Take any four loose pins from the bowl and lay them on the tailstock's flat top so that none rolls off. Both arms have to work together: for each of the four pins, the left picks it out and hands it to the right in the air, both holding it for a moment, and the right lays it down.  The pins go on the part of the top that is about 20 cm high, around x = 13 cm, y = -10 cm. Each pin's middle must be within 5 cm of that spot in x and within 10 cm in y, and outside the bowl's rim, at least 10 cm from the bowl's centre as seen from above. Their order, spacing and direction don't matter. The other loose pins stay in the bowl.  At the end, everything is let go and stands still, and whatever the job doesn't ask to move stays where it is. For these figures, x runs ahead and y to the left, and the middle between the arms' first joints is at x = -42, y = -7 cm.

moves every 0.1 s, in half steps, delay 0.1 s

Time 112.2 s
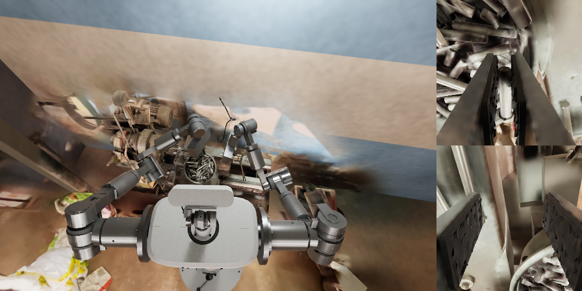C559 R512794408481598506473500404039e566759353 L482788409509599495544501590007e414737376

R483492485500508500500 L513506481503492505494
R488494489 L508506487
R488496489500504500500 L502502496
R483492485500506500500
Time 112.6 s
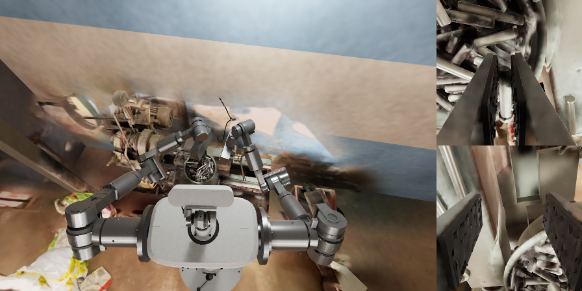C559 R510793406482598507469501405039e563759352 L485789407507600497541500591007e416738375

R488494489
R488496489500504500500
R483494485500506500500e497500500
R488494489e502498503
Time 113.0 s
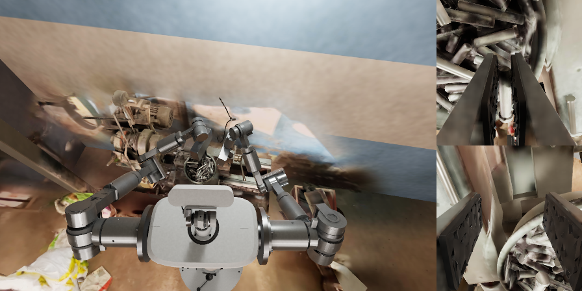C559 R506792403482598507466500406039e561760351 L485789407507600497541500591007e416738375

R489494491500504500500
R482492488500508500500
R487494492
R488494496500502500500
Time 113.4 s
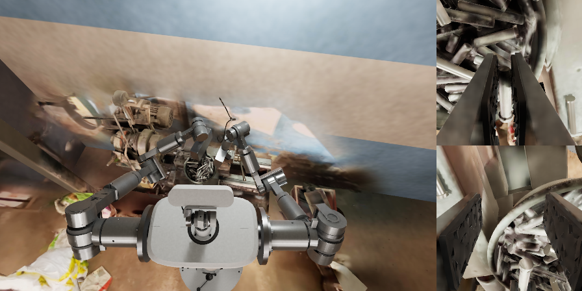C559 R504790401482598508462501407039e560759351 L485789407507600497541500591007e416738375

R485490496500504500500
R485490496500504500500
R483490500 L500492500
R478488503 L500486500
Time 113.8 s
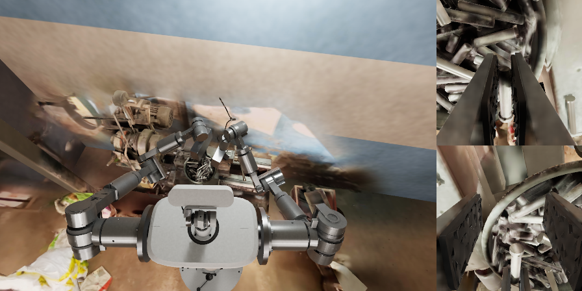C559 R501789400482598508460501408039e557758351 L485789407507600497541500591007e416738375

R485492503 L501492502
R486492505e481492497 L501492502
R481488508e477486499 L500486500
R485490503 L500490500
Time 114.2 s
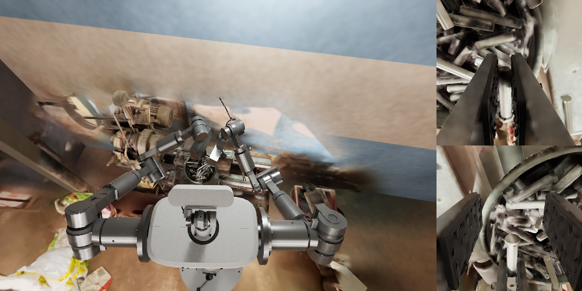C559 R497786401483598508460501409039e553756351 L484787407506600497541500591007e416737375

R488490504 L500492500
R481488508 L500488500
R487492506 L502490499
R497498502
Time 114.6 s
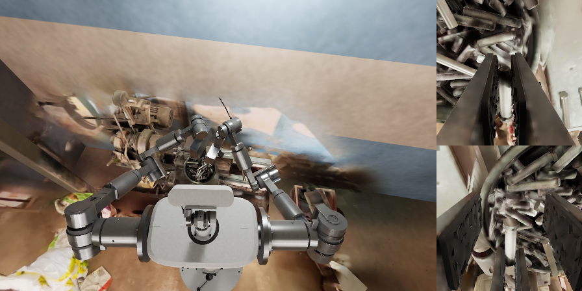C559 R494784402483598508460501408039e550753352 L484784407506600497541500591007e417736376

hold
hold
hold
R498500501500500500480
R497500502500500500480
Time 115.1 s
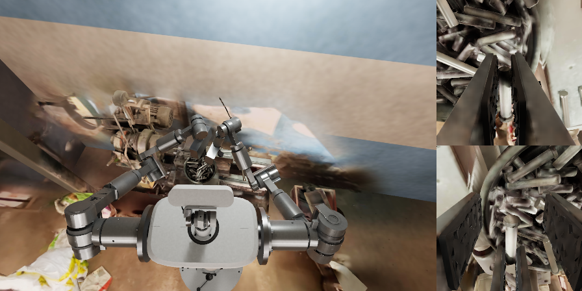C559 R494784403483598508460501408032e550752352 L484784407506600497541500591007e417736376

R497500502500500500493
R497500502
R495500503
R495500503
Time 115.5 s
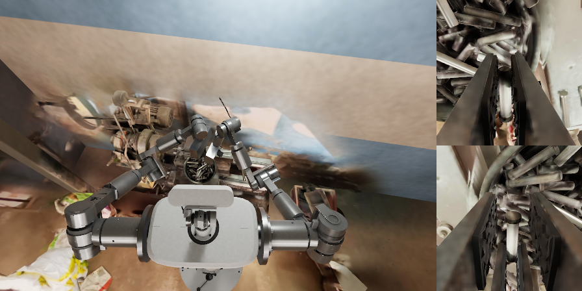C559 R493784403483598508460501408020e550752353 L484784407506600497541500591007e417736376

R498500501500500500481
R500500500500500500481
R500500500500500500491
R500500500500500500491
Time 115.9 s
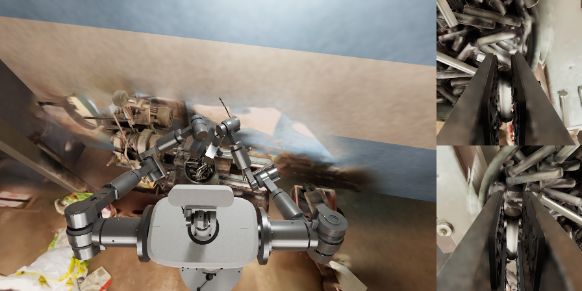C559 R492784403483598508460501408010e549751353 L484784407506600497541500591007e417736376

R500500500500500500491
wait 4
L500500500500498500514
L500502500500500500511
hold
hold
hold
